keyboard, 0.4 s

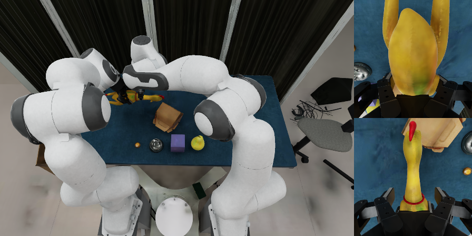R -186 877 674, -14 99 0, -2 0 -100, 68. L -253 922 674, 37 93 1, 2 -1 100, 56. Camera 1090, -1 86 51, 100 1 0

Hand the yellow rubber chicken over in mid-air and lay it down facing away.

R> a3 f37 w2 q2 L> x39
